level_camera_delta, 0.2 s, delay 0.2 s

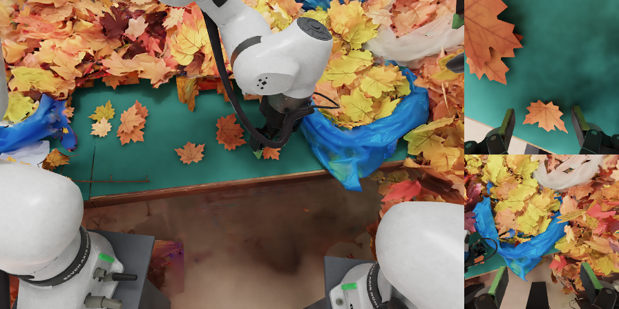R 396 302 426, 6 87 48, 100 -2 -9, 86. L 114 689 445, -11 99 -9, 82 14 55, 69. Camera 703, 2 85 52, 100 -3 0

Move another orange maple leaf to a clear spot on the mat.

L493455496500499500501
